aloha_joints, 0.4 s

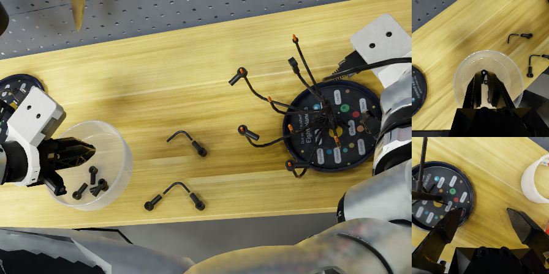R joints -44 -19 17 56 -3 24 29, 332 -162 16, 42 24 -87, 59 -80 7, 82. L joints -18 57 -36 26 -38 8 -25, 251 236 41, 48 -33 -81, -56 -83 1, 10. Camera -15 -215 697, 37 37 -85, 15 -93 -33
[-0.307, 0.998, -0.630, 0.450, -0.660, 0.141, -0.442, 0.12, -0.774, -0.324, 0.297, 0.976, -0.050, 0.412, 0.498, 1.00]

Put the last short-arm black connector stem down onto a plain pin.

[-0.284, 1.058, -0.600, 0.330, -0.715, 0.207, -0.415, 0.05, -0.772, -0.321, 0.298, 0.969, -0.052, 0.436, 0.490, 1.00]
